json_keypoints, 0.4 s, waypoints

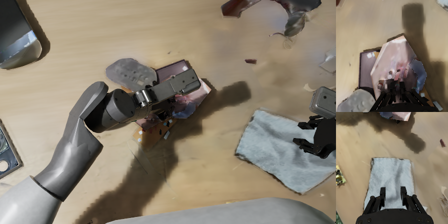R 257 -272 137, 29 49 -82, 86 -52 0, 29. L 401 -19 40, 29 -49 -82, -94 -29 -16, 9. Camera 122 25 920, 27 -4 -96, -14 -99 0
{"right": {"points": [221.9, -331.0, 235.2, 236.4, -259.6, 136.7, 278.1, -284.9, 136.6]}, "left": {"points": [365.7, 40.1, 138.2, 387.3, -23.5, 37.8, 414.6, -15.0, 42.4]}}

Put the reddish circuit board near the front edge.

{"right": {"points": [221.8, -330.9, 235.1, 236.1, -259.5, 136.6, 278.1, -285.1, 136.5]}, "left": {"points": [352.2, 35.0, 188.4, 377.6, -27.1, 88.5, 396.5, -21.2, 91.6]}}
